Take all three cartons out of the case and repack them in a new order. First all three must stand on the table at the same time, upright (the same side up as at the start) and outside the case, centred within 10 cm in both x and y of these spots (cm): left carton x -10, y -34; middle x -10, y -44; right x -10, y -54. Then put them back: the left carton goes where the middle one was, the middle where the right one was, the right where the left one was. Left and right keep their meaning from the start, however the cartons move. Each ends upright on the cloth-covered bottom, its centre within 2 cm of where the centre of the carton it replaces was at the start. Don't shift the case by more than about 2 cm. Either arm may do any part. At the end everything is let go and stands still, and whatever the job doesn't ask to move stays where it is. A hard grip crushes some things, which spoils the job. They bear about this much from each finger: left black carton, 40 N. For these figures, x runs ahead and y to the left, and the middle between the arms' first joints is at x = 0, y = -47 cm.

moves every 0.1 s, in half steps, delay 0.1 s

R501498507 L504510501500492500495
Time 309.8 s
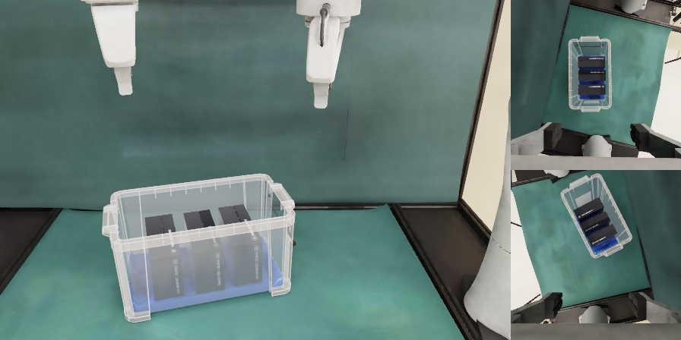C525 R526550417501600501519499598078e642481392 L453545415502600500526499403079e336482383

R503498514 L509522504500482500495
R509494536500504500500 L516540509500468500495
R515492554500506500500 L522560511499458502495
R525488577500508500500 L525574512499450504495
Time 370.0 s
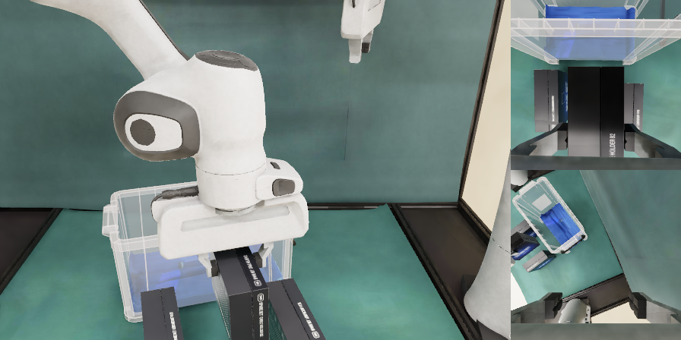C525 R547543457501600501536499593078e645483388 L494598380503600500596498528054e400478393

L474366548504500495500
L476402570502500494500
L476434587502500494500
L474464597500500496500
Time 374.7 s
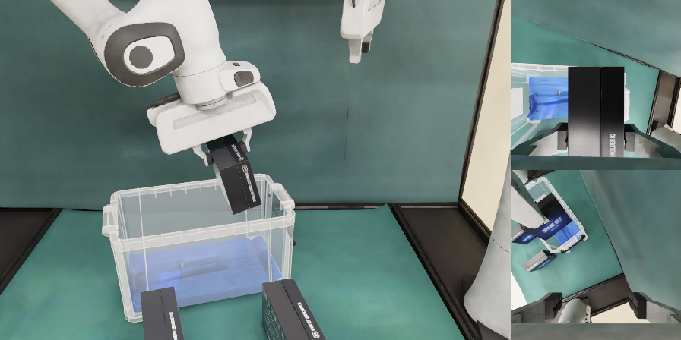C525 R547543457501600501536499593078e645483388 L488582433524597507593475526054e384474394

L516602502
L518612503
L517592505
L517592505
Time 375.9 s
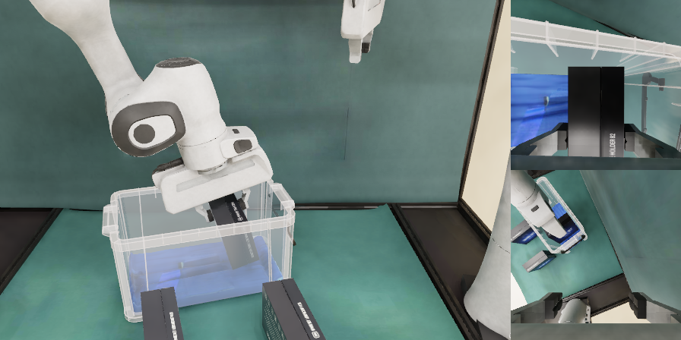C525 R547543457501600501536499593078e645483388 L487611434524597506593476527054e404480407

L524536499
L524536499
L524536499
L524536499
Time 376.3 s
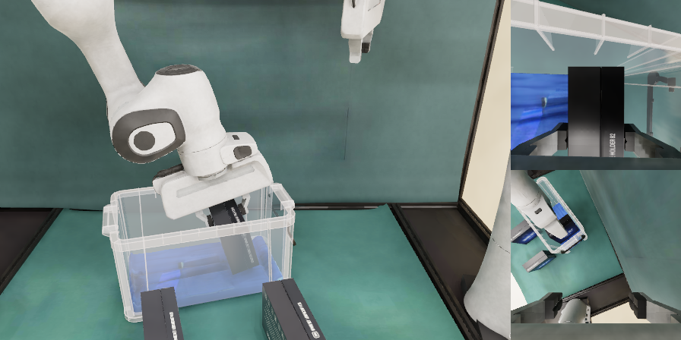C525 R547543457501600501536499593078e645483388 L487613434524597506593475527054e406481408

L524536499
L524530499
L524526499
L524520499
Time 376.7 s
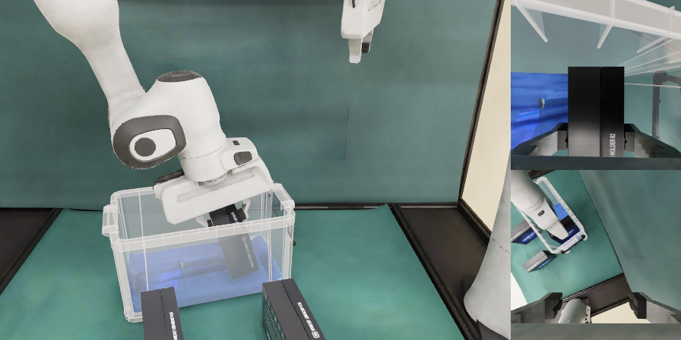C525 R547543457501600501536499593078e645483388 L487616434524597506593476527054e408483409

L522518498
L522516498
L522516498
L520516497
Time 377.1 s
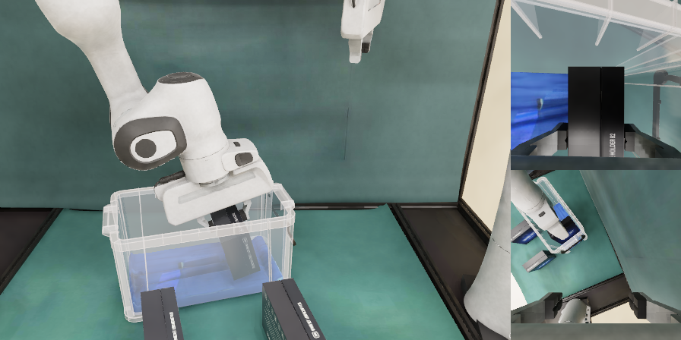C525 R547543457501600501536499593078e645483388 L488617434524597506593475527054e409483409

L516514498
L509510499
hold
hold
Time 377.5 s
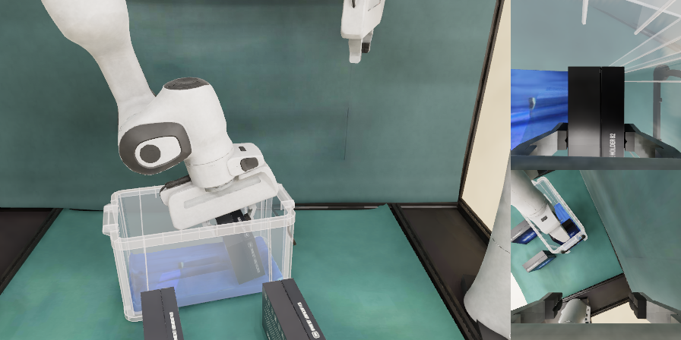C525 R547543457501600501536499593078e645483388 L490618433524597506593475526054e411484410

hold
L500500500500500500524
L500500500500500500524
L498500499500500500515
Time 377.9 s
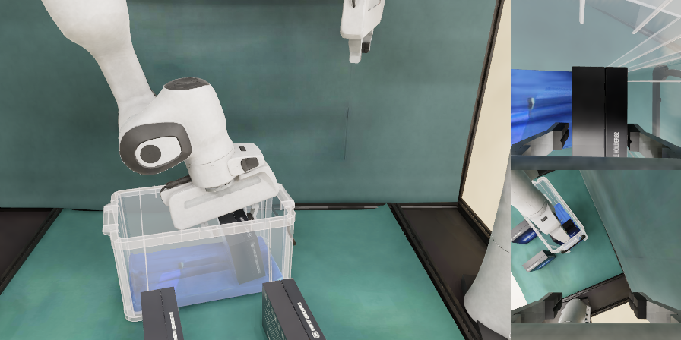C525 R547543457501600501536499593078e645483388 L491618434524597507593475526071e412485410

L496500499
L494498500
L494498500
L498484499
L504470501
L504434501500500504500
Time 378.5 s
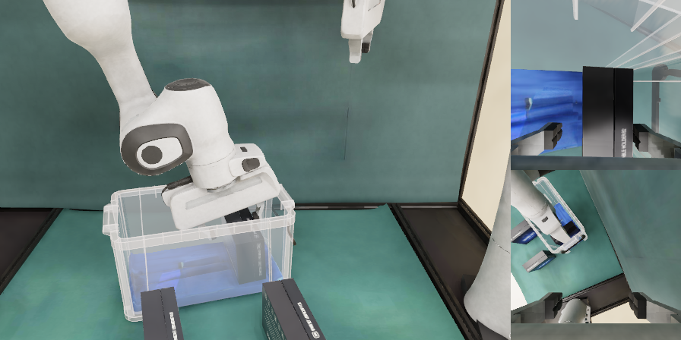C525 R547543457501600501536499593078e645483388 L491619434525597507593474526078e412485410

L504400501
L508368480498500510500
L511350457496498511500
L516380433495498513495
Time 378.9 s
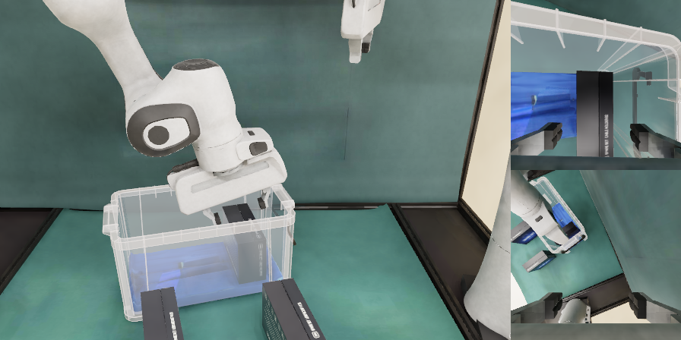C525 R547543457501600501536499593078e645483388 L494608433522597507594477526078e406481406

L521420416494498510495
L525460405494498510500
L518486423494498509500
L521496427494500510500
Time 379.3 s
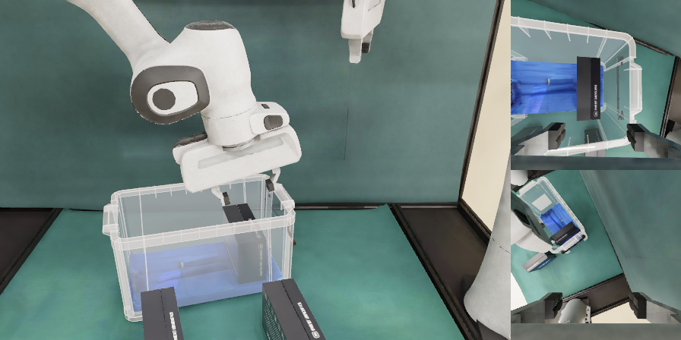C525 R547543457501600501536499593078e645483388 L498596422518598506595481526071e398477400

L527498429496500511500
L536500422496500511500
L532500435496500509500
L535502430497500512500
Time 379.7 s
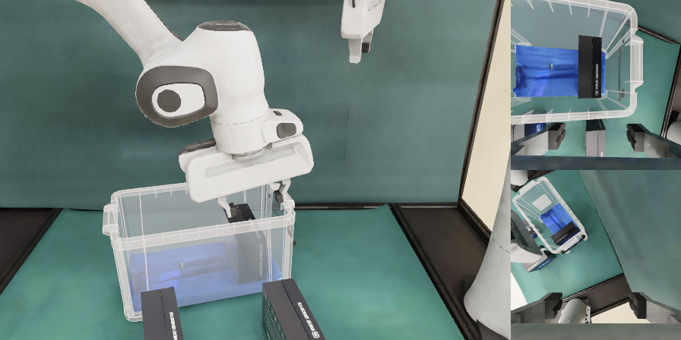C525 R547543457501600501536499593078e645483388 L502595411515599504595484527071e400478398

L535502428497500512500
L539500419497500512500
L533500434498502510500
L532508431497502512500
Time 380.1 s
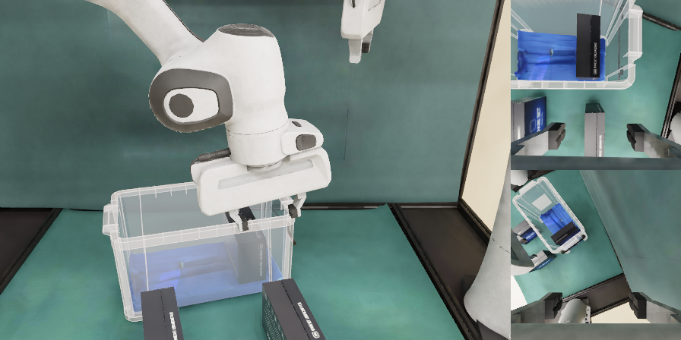C525 R547543457501600501536499593078e645483388 L507596401511599503595488528071e404479397

L533516429497500512500
L538522421497500514500
L532518435496500511500
L529536445496502511500
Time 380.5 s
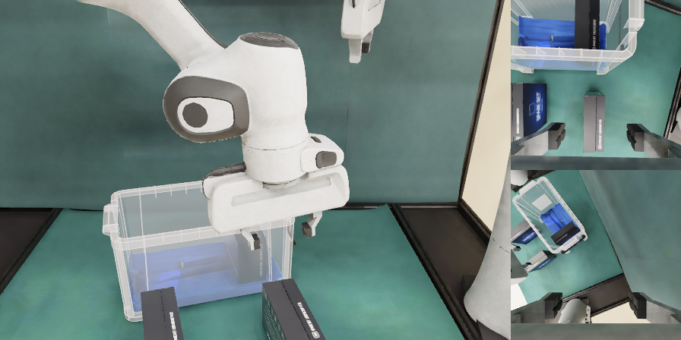C525 R547543457501600501536499593078e645483388 L511598390508600502596492528071e410482396

L524552456498502510500
L519560463498500510500
L516548470498500510500
L513544479497500507500
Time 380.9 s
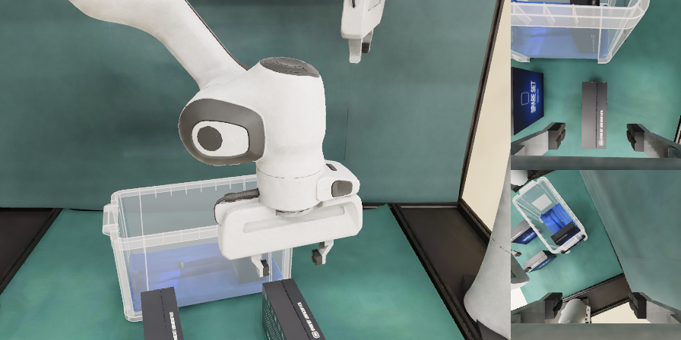C525 R547543457501600501536499593078e645483388 L514605384504600501596496528071e417486396

L512536487
L509532495
L509528495
L509522495
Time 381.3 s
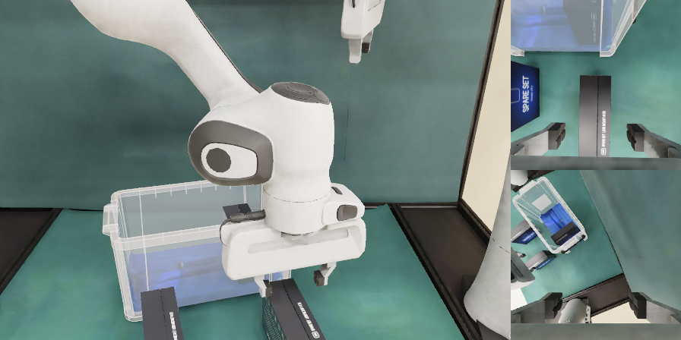C525 R547543457501600501536499593078e645483388 L515612382501600500596499528071e422489397

L507514494
L507510494499502502500
L507510494
L507512494
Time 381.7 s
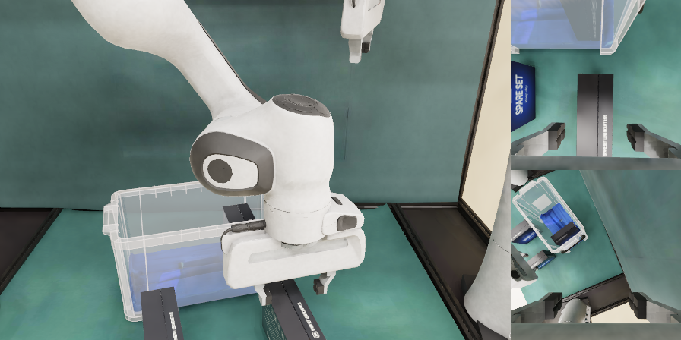C525 R547543457501600501536499593078e645483388 L515615382500600500596500528071e424491397

L506514496
L506510496
L508504497
L508500497
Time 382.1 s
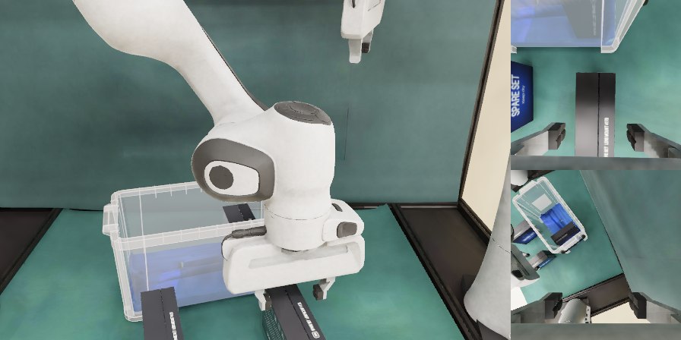C525 R547543457501600501536499593078e645483388 L515618382499600500596501528071e426492397

L509496495
L507494494
L507494494
L506496496
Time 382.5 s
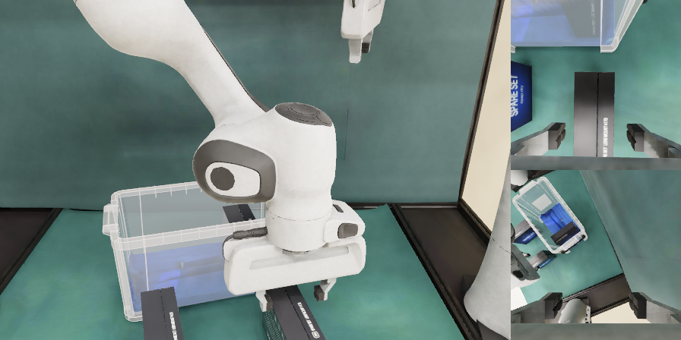C525 R547543457501600501536499593078e645483388 L515618382500600500596500528071e426492397

L503498499
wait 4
L496508500
L493516501500502500500
L493526501
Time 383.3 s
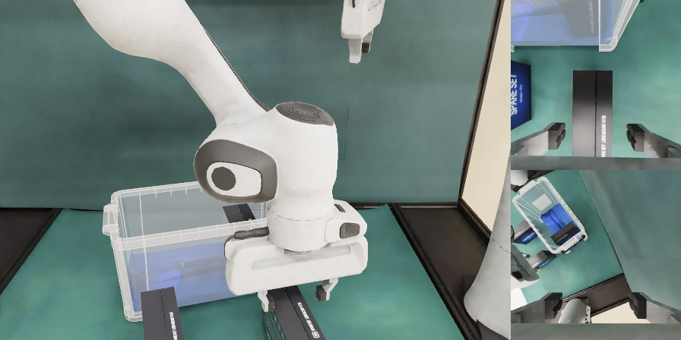C525 R547543457501600501536499593078e645483388 L516618381500600500596500527071e426493397

L493534501
L494536500
L496534500
L496522500
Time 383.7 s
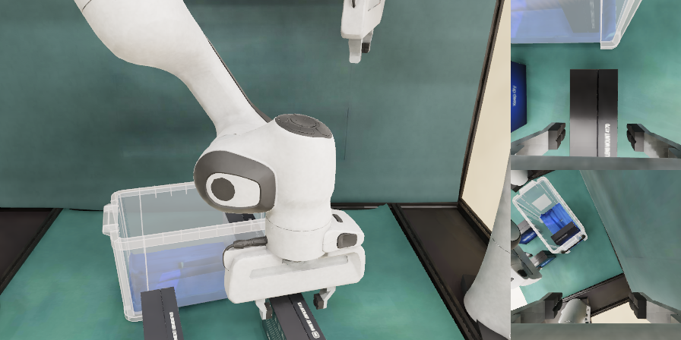C525 R547543457501600501536499593078e645483388 L515622382499600500596501527071e428494397

L498510499
L500502500501502498495
L500496500501502498495
L500496500501502498495
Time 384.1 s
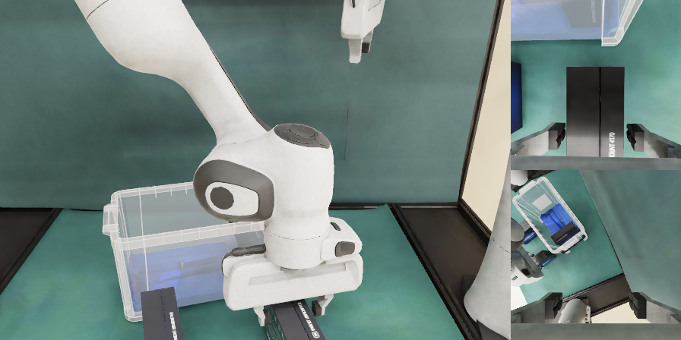C525 R547543457501600501536499593078e645483388 L515625382499600500596501526066e430496397

L500496500501502498495
L500496500501500498495
L500496500500500500495
L498496499500500500495
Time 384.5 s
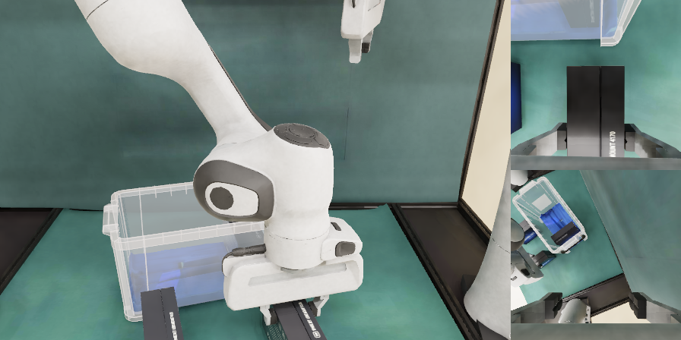C525 R547543457501600501536499593078e645483388 L515625382500600500597500526055e430496397

L497496501500500500495
L497496501500500500495
L497496501500500500495
L497496501500500500495
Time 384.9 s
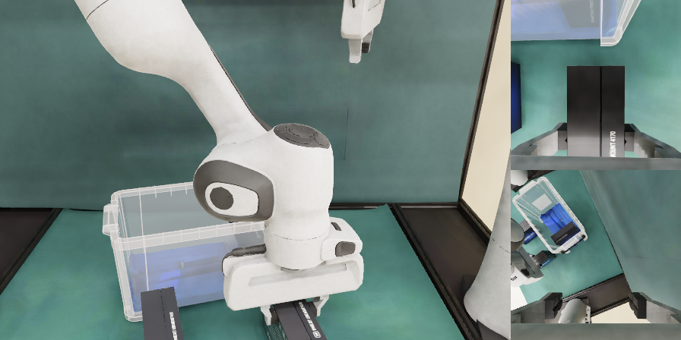C525 R547543457501600501536499593078e645483388 L515625382500600500597500526053e429496397

L497484501500500500508
L497470501
L497440501
L496414500
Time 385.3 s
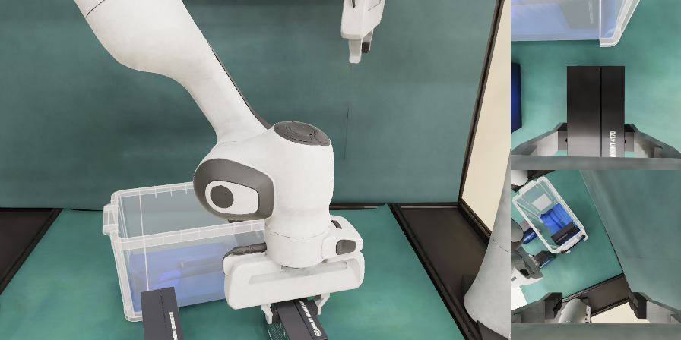C525 R547543457501600501536499593078e645483388 L515623382500600500597500526053e428495397

L490380498498500506500
L486356497497500507500
L484340496494500509500
L486336497494500509500
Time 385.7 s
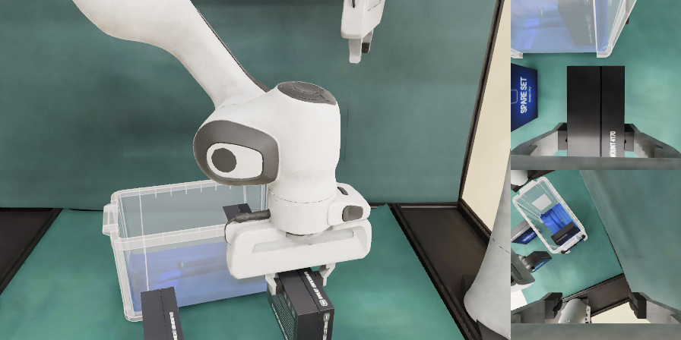C525 R547543457501600501536499593078e645483388 L516608382500600502597499526053e421489395

L475340507493500508500
L465350516492500510500
L446392532491500511500
L430430545491502511500
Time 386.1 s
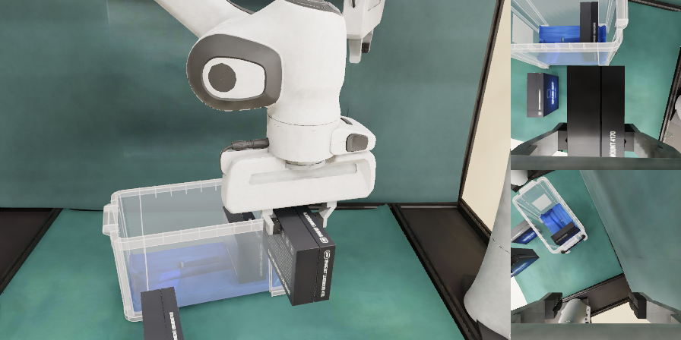C525 R547543457501600501536499593078e645483388 L514584384498600502596501527053e408481393

L420460554489502511500
L430486539490500509500
L423498540492500510500
L418500543492500510500
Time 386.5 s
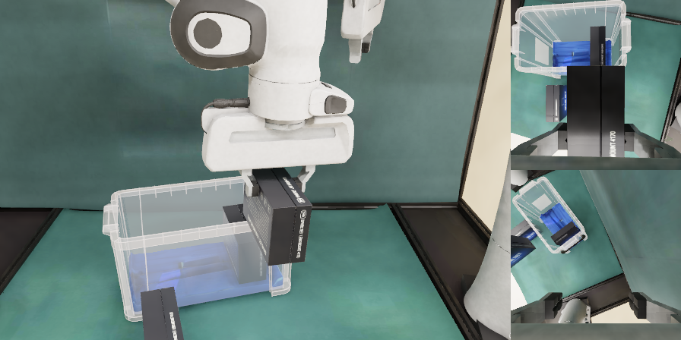C525 R547543457501600501536499593078e645483388 L508577391495600501596505527053e400477393

L410500548491500511500
L424496538490500509500
L421494541491500507500
L418494543491500507500
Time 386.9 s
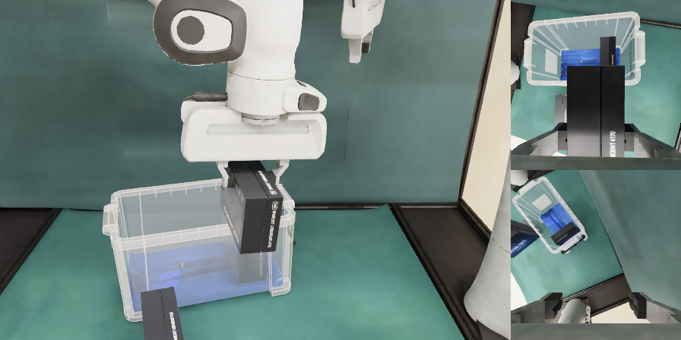C525 R547543457501600501536499593078e645483388 L498577399491600500596509527053e394475393

L409496550491500507500
L423496536491500507500
L420496539491500507500
L417494540491500507500
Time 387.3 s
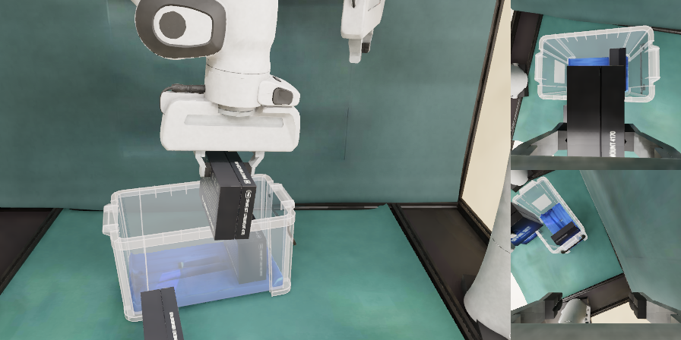C525 R547543457501600501536499593078e645483388 L489577407488599500595512527053e387474393

L410496546491500507500
L427496535491500505500
L424496538491500505500
L423496536491500507500
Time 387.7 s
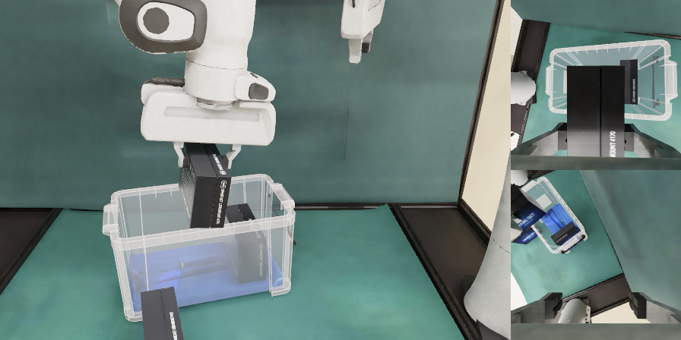C525 R547543457501600501536499593078e645483388 L479577414485599499595515527053e382473393

L422496538491500507500
L434496530491500505500
L442498526494502504500
L449500520493502506500
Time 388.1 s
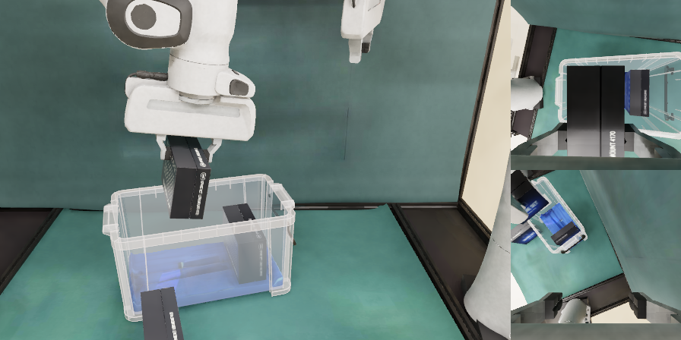C525 R547543457501600501536499593078e645483388 L471577420482598497594518528053e377473392

L452502517493502506500
L457502517495502507500
L460502514496502505500
L466500510
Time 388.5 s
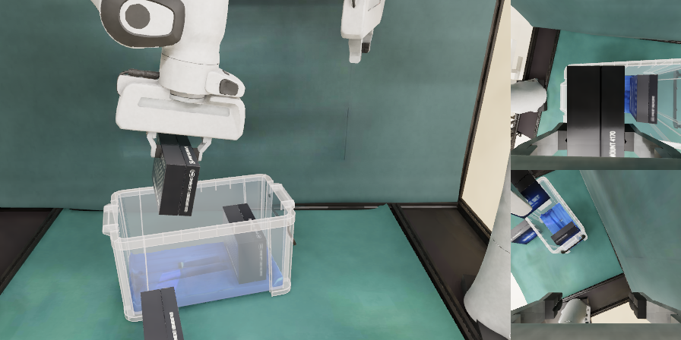C525 R547543457501600501536499593078e645483388 L467578423480598495594521528053e375473392

L468502509496502505500
L468504509497502507500
L468508509497504507500
L470510510497504507500
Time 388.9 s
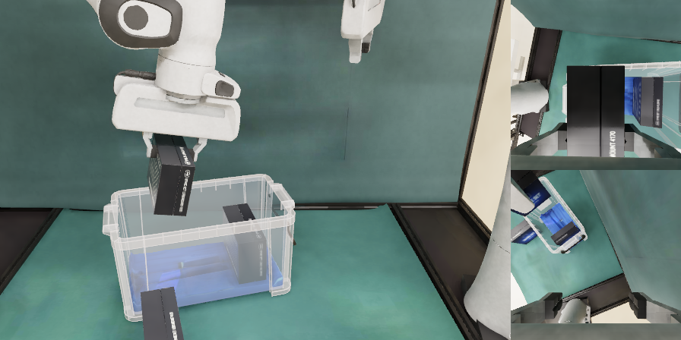C525 R547543457501600501536499593078e645483388 L465578424479598494593522528053e375473392

L475508507498504506500
L480504507498502506500
L483502506498502506500
L483502504
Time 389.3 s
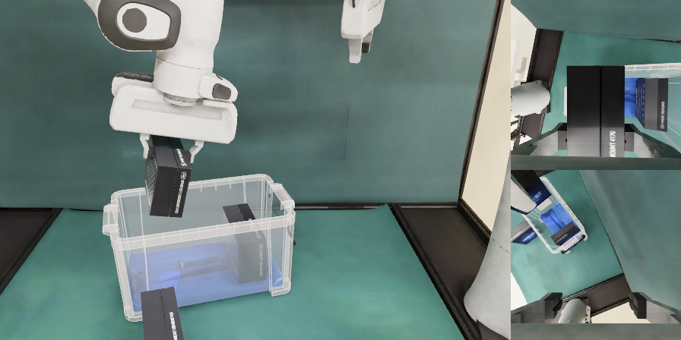C525 R547543457501600501536499593078e645483388 L464579425478597494593523528053e375473392

L485502505
L485500505
L488500504
L493500501
L496500499
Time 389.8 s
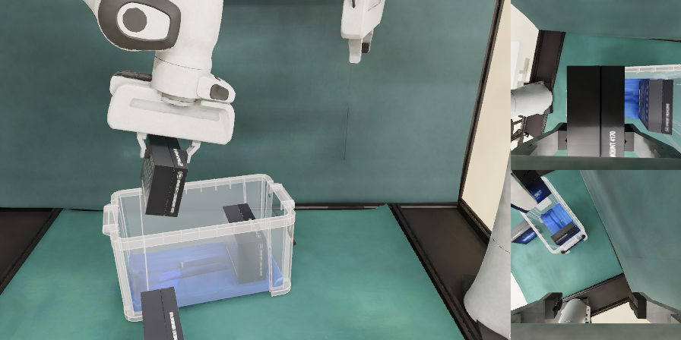C525 R547543457501600501536499593078e645483388 L462580426476597493593525527053e375473392

hold
hold
hold
hold
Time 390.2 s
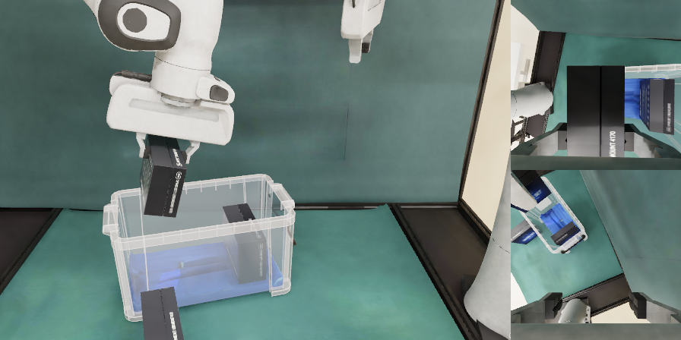C525 R547543457501600501536499593078e645483388 L462580425475597493593526527053e375473392

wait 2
L498508499
L498516499
L501532498
L503548499
L508568501
